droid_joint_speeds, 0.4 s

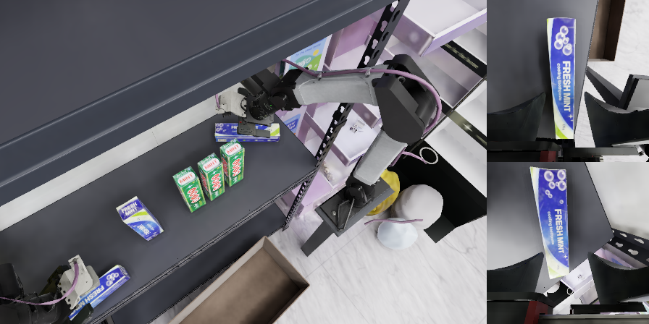R joints 20 92 58 -26 -1 -37, 347 -297 64, 46 17 -87, 77 -57 30, 83. L joints -6 68 37 -51 28 76, 181 330 45, 6 -48 -87, -99 -10 -2, 72. Camera -60 40 795, 38 -27 -88, -58 -81 0

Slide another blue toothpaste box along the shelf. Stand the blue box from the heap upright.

[0.00, 0.10, -0.08, 0.18, 0.01, 0.01, 0.08, -0.02, 0.08, -0.03, 0.09, 0.00, -0.03, 0.64]
